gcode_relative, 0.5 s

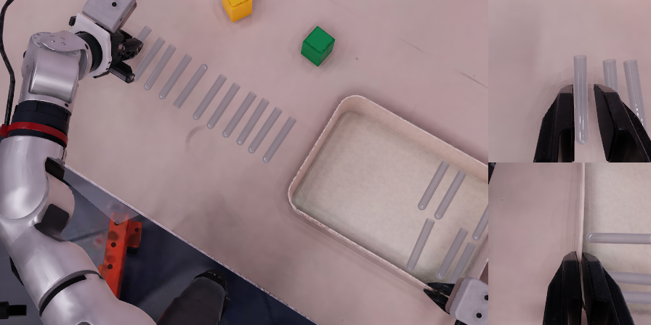R 246 -128 43, 5 76 -65, 99 4 13, 4. L 351 376 24, 63 -11 -77, -8 -99 8, 16. Camera 70 41 922, 22 13 -97, 49 -87 0

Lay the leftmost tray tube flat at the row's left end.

T1 G91 G1 X0.0 Y0.0 Z0.0 A0.0 B0.0 C0.0 S0.0
T2 G91 G1 X1.3 Y-28.5 Z9.6 A0.2 B0.3 C-0.2 S22.1
